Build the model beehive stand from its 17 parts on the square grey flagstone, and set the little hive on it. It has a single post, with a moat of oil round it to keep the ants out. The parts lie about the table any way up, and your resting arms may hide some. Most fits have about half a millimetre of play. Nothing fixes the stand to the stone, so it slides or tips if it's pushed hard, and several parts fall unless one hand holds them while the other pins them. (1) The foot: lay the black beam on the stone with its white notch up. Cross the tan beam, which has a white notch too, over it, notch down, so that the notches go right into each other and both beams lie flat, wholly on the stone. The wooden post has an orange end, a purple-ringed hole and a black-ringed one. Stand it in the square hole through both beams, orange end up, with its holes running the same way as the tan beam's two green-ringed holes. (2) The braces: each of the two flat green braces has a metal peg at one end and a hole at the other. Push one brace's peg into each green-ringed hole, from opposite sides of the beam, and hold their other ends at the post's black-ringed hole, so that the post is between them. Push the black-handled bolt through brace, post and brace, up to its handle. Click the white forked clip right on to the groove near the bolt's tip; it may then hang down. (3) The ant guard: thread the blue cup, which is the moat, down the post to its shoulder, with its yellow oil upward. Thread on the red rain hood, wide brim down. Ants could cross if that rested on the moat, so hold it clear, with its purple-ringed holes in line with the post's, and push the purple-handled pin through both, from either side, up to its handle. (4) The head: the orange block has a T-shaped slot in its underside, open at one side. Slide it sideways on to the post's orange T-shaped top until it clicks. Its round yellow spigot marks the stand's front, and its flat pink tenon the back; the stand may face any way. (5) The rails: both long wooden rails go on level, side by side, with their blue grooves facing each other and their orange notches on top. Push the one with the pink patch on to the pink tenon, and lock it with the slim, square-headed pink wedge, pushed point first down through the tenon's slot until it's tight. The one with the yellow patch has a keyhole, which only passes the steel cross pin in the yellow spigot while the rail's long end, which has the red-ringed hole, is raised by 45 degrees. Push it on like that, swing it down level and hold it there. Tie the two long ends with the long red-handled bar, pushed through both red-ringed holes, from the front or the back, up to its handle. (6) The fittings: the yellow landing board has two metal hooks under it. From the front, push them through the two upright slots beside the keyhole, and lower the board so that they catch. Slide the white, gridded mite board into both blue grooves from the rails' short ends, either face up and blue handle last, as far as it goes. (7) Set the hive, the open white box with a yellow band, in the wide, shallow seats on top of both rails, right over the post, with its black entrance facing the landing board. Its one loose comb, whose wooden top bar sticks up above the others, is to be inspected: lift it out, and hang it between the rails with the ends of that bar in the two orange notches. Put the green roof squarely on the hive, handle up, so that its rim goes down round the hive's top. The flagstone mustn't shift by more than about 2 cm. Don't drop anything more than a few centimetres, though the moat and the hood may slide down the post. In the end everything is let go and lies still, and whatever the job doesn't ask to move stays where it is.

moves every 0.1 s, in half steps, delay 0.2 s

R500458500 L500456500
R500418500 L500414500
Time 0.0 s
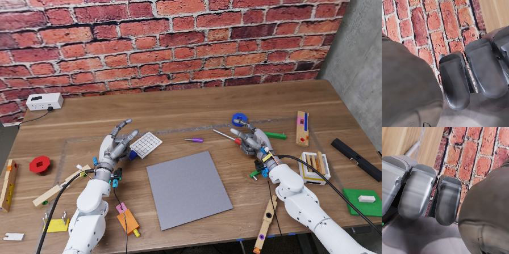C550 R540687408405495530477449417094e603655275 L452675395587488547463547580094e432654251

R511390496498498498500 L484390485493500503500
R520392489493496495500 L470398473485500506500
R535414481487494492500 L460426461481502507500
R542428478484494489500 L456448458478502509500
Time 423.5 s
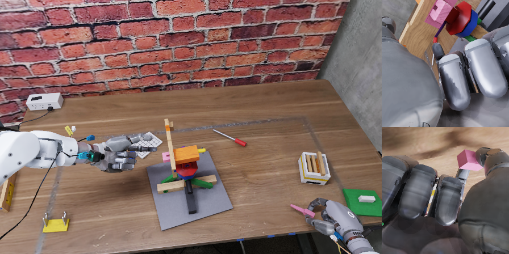C550 R596704337462587532441504420012e640614220 L471654362599492490510598515056e398606262

R471478542509490495490 L491494492509506491500
R466474549509488495490 L491490492514510488500
R455462564513486494490 L489490492518510487500
R471474542509490495490 L495500493509506491500
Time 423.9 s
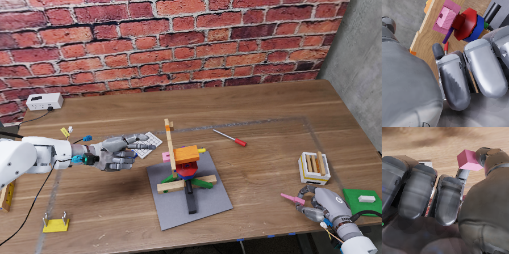C550 R589700345462586533448509415012e641616227 L470650361597485483519595524056e397607260

R469474540509490497490 L495502491509506491500
R464468545509488495490 L493500491516510488500
R456456558513486494490 L492502489519510485500
R469468540509490497490 L497506491510506489500
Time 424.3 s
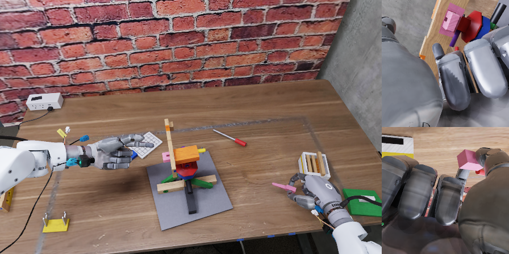C550 R583696354462586535455516412012e642618235 L468648360595480476527591532056e398609259

R468468535509490497490 L496514489509506491500
R463462541511488494490 L492514485514510488500
R453450551513486492490 L490520484516512486500e519542509
R468464535509490497490 L493518491509508491500e515534507
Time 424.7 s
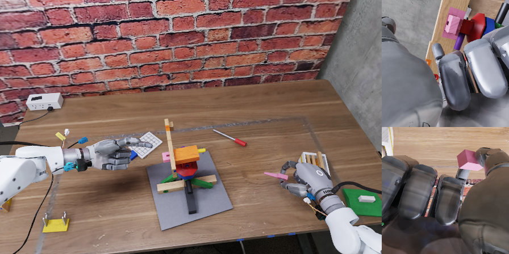C550 R576690362462585537462522410012e642619242 L466648358592476468536584540056e399612259

R465462531509490497490 L500506498503502494500
R460458536511488494490e494516523
R450446545513484492490e491520529
R465460531508490499490
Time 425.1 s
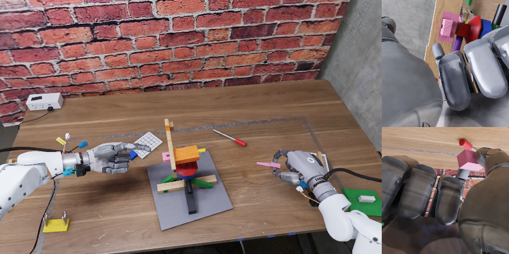C550 R570683368463584539470529409012e642619248 L465651356589473463542580542056e401617260

R465460527509490497490
R459456530511488494490
R450444536513486492490
R464458525509490497490e491516519
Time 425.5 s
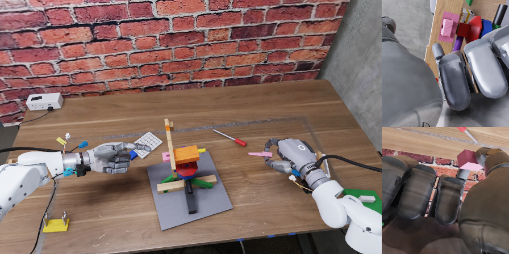C550 R562676374463583541478535409012e641622253 L465651356589473463542580543056e401617260

R462458522511490496490e491516517
R455454525511486494490
R447442530513484492490
R464458521511490496491
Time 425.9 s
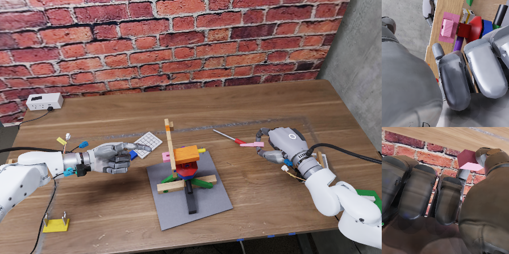C550 R555669379464582543487542410012e640623258 L465651356589473463542580543056e401617260

R461460516509490495491
R449454514511484492491
R438438518516482490491e486514534
R459456514509488495491e489516518
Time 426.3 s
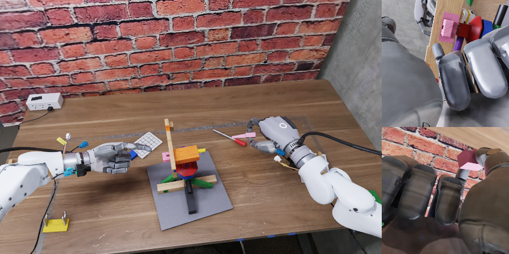C550 R547662383464582545497548412012e639624264 L465651356589473463542580543056e401617260

R458460509509488495491
R452454510511484492491
R438442510516482490491
R460460508511488494491
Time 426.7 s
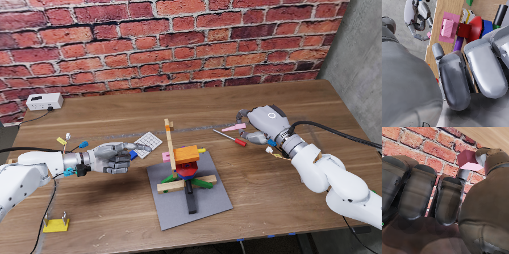C550 R538654385464581547508553416012e636626269 L465651356589473463542580543056e401617260

R457464501509488493491
R447460500512484488491
R437448500514480488491
R436448496516478486491
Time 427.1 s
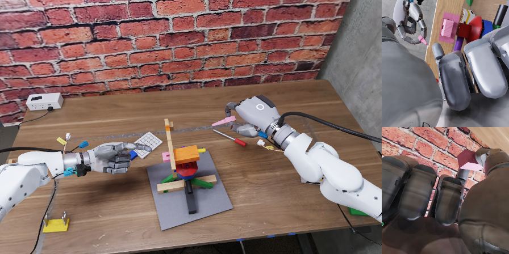C550 R529647386465580550520558421012e634626275 L465651356589473463542580543056e401617260

R436452494517480484491
R443460491514482488491
R441460486514480486491
R438462484517478482491
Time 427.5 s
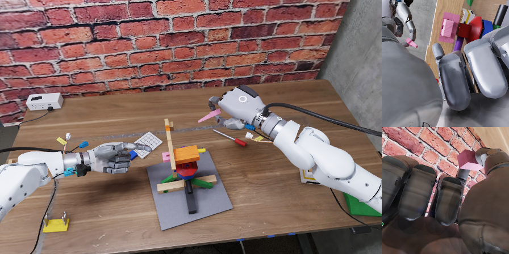C550 R517639385467578553536562431012e631626283 L465651356589473463542580543056e401617260

R451466488514484488491
R450472482514482486491
R441474476517478481491
R457476481512484488491
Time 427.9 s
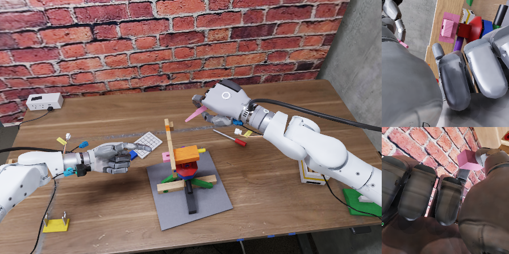C550 R507634382468576556551564442012e628625290 L465651356589473463542580543056e401617260

R460478481514484486491
R454484474518480479491
R443482464520476477491
R447484465522476477491
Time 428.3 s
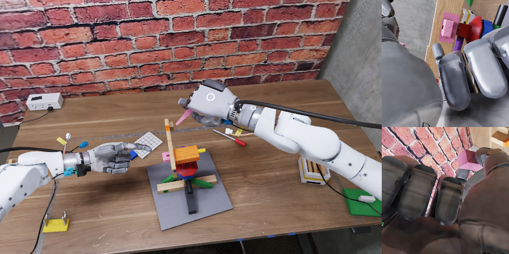C550 R498631377470575559565562455012e624624296 L465651356589473463542580543056e401617260

R453490464522476475491
R457494465523476473491
R463498468523478473491
R467500468522478475491
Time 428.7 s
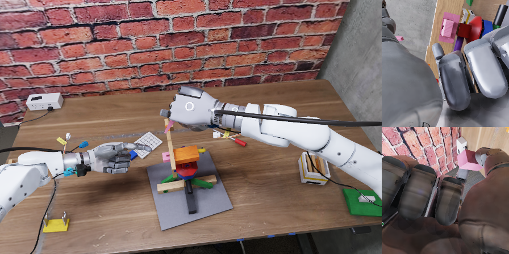C550 R489630370473571565581554476012e619621304 L465651356589473463542580543056e401617260

R471504469522480475491
R475506470523480473491
R478508470523480473491
R480510472523480473491
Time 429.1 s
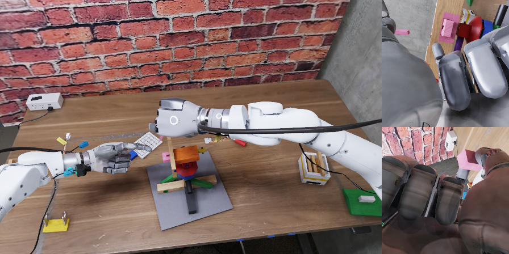C550 R483632364476565572592540495012e614617310 L465651356589473463542580543056e401617260

R486512475523480473491
R490514476525480474491
R497516483524482476491
R497516483520484479491
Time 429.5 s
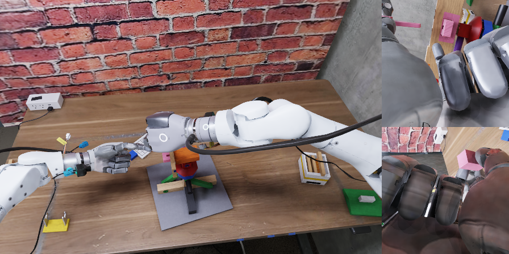C550 R480635360478558578597521512012e609613315 L465651356589473463542580543056e401617260

R496510485515488484491
R497506491508494491491
R501508496505498497491
R504512499
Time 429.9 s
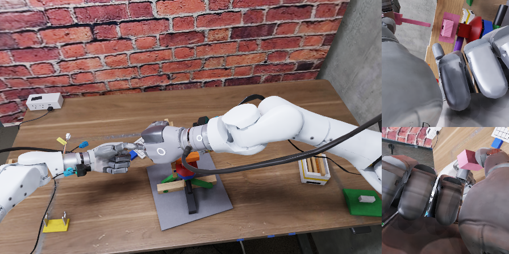C550 R480639357478552583597507522012e606610318 L465651356589473463542580543056e401617260

R505514497
R505512497
R502506498
hold
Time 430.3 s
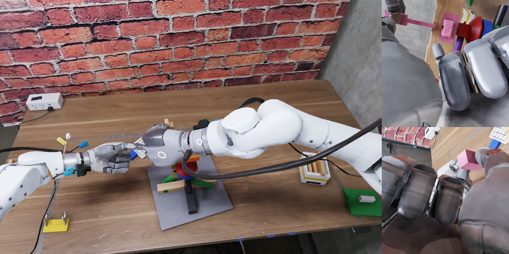C550 R481641357478550584597505522012e607611318 L465651356589473463542580543056e401617260

hold
hold
R504500499
R510500502
R514500504
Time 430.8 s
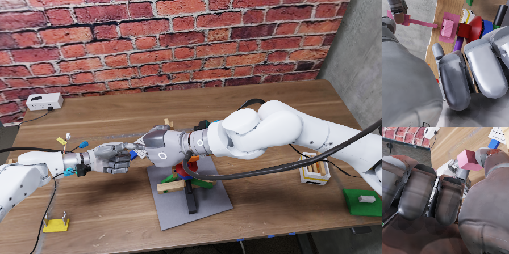C550 R481641357478551583597505522012e607611317 L465651356589473463542580543056e401617260

R508498503
hold
hold
hold
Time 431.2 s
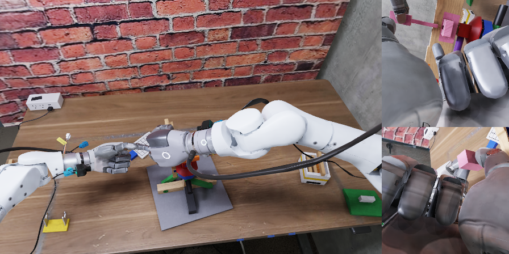C550 R483642358478551583597505522012e609611316 L465651356589473463542580543057e401617260

R500504498
R502510498500498500491
R502510498
R502508500
R502508500
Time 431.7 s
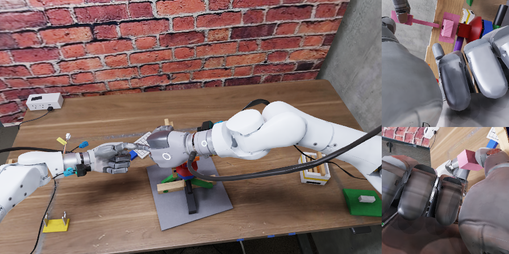C550 R483642358477550583597506523012e609611316 L465651356589473463542580543057e401617260

R502510500
R502510500
R500512500
R502514500
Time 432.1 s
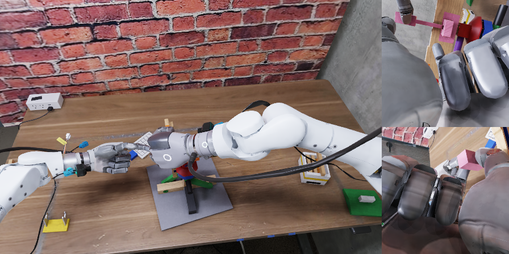C550 R483644358477550583597505523012e610612316 L465651356589473463542580543057e401617260

R502518498
R502518500
R502514498
R502514498
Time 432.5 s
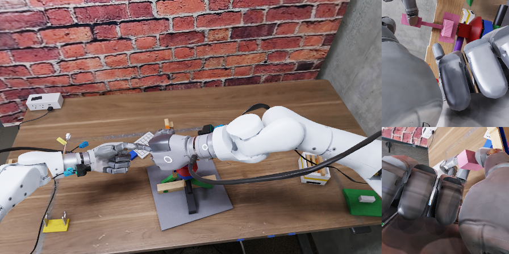C550 R483646358477550583597505523012e610613315 L465651356589473463542580543057e401617260

R502516500
R502516498
R502516500
R502516500
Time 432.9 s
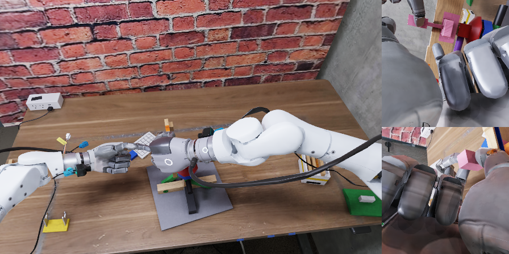C550 R483649358477550583597505523012e610614314 L465651356589473463542580543057e401617260

R502514498
R504516501
R502516500
R504518499
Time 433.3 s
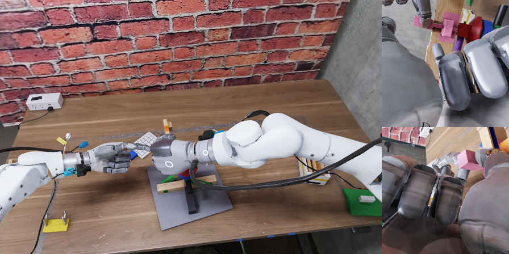C550 R484651358477550583597506523012e611615313 L465651356589473463542580543057e401617260

R504520499
R507520497
R507520497
R507518497
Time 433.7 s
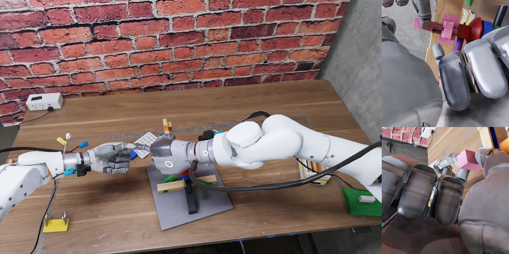C550 R483651358476549584597507524012e611616313 L465651356589473463542580543057e401617260

R507518497
R507518497
R507518497
R507518497
R507518497
R507518497499500496520
R507518497499500496520
R507518497497500495515
R506514499
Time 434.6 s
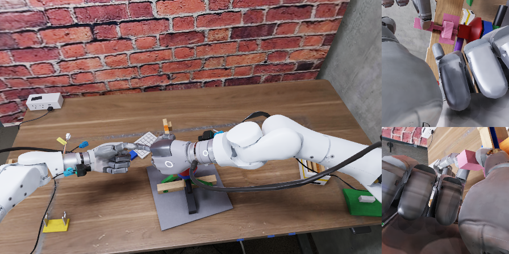C550 R483651358476549584597507524019e611616313 L465651356589473463542580543057e401617260

R508516499
R508516499
R508516499
R512500488
R514484476
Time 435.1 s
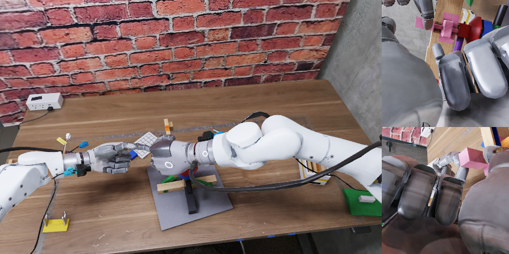C550 R483651358476549584597507524026e611616313 L465651356589473463542580543057e401617260

R515470472
R510458475
R506470487
R502486498
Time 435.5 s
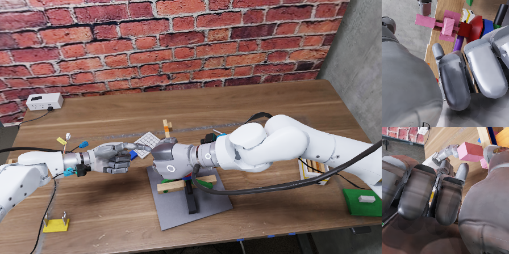C550 R485649353477552583597505523027e612614313 L465651356589473463542580543057e401617260

R502496502
R502498502
hold
hold
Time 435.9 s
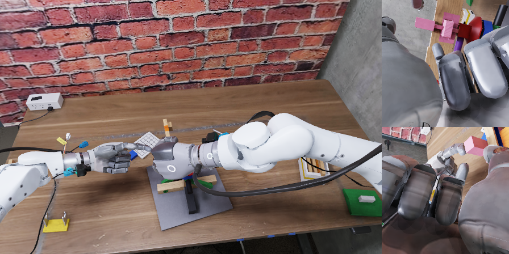C550 R486646352477551583597505524027e613613313 L465651356589473463542580543057e401617260

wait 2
L487518518500492514500
L476538535501484529500
L461542542502482535500
L457540542501482533500
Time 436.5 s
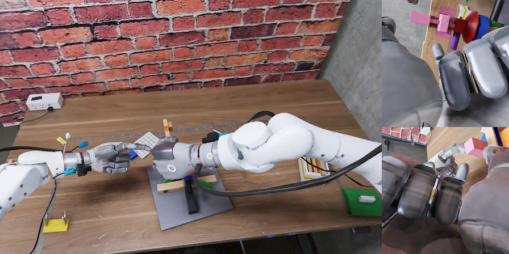C550 R486646352477551583597505524027e613613313 L464654358592479466535583544057e401617260

L469522527501488520500
L468522523501488518471
L456532531500484524471
L459526526501486520489
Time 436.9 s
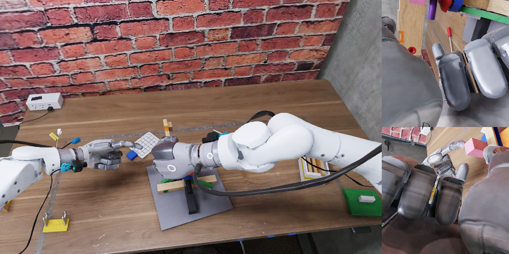C550 R486646352477551583597505523027e613613313 L458661365597497476515587547049e400614259

L458520524501488520500
L447528526500484524500
L451522525501486520500
L450522520501486520500
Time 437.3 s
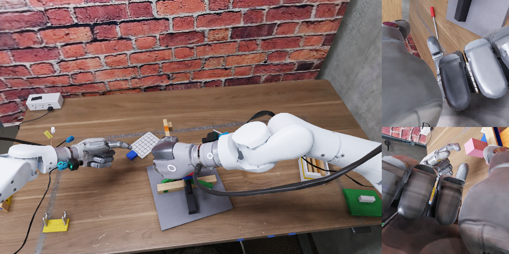C550 R486646352477551583597505523027e613613313 L450667371598512486496588548027e399612259

L441524525500482522500
L444520521501484520500
L444518519501486520500
L438520520500484522500
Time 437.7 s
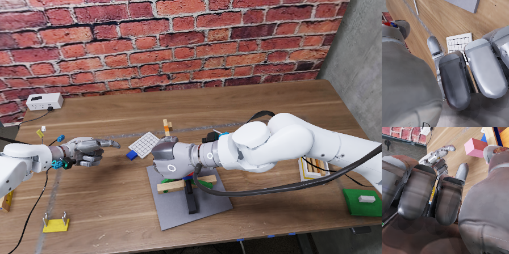C550 R486646352477551583597505523027e613613313 L439672375596526497478586547027e398611258

L439518516501484520500
L439516514501484520500e500504490
L433516513500482522500e500506490
L438516510501482518500
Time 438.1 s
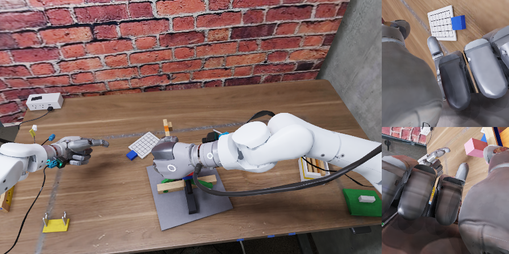C550 R486646352477551583597505523027e613613313 L428676379591540507461581544027e398610257

L440516507501484518500
L431518503499482520500
L433516503499484520500
L431514499501484520500
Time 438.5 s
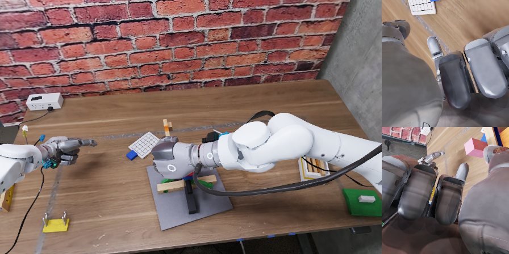C550 R486646352477551583597505523027e613613313 L416680382584552518446574539027e397610256

L428514496500482522500
L430514495499482520500
L434514493499484518500
L429512488501482520500e502512488
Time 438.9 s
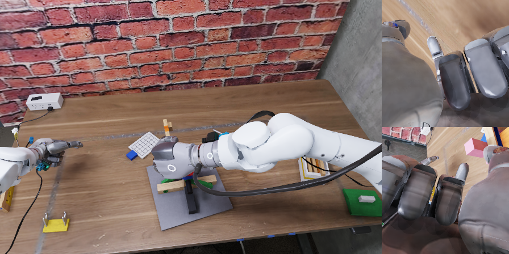C550 R486646352477551583597505523027e613613313 L402683382572563527431565532027e397610254

L429514487499482520500e502514486
L434514483499482518500
L434514479499482518500
L435514477499484520500
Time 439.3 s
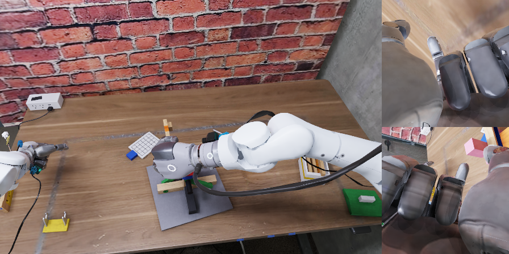C550 R486646352477551583597505523027e613613313 L388685380559572535420555523027e397611252

L433512473499484520500
L434512469499482520500
L436512467499482520500
L441514464499484520500e503516482
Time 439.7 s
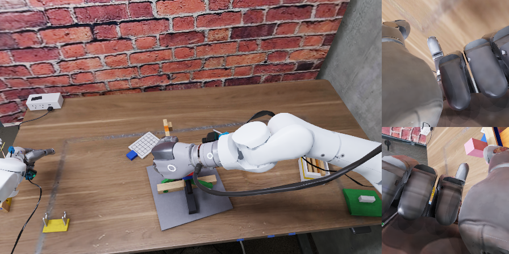C550 R486646352477551583597505523027e613613313 L376687376544579542411543513027e397612250

L440516458499482520500e504520478
L444518457499482518500
L451520452497484518500
L452520446499484518500
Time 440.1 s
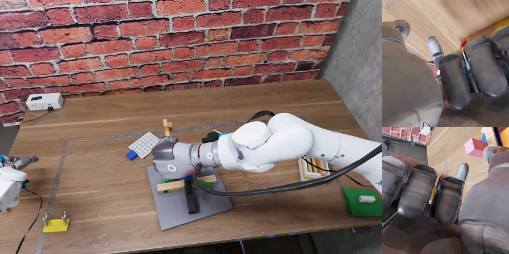C550 R486646352477551583597505523027e613613313 L363689369527585546405530501027e397614247

L450520443499484520500
L458522436499486520500
L466524434499486518500e508526465
L466526432497486518500e510532463
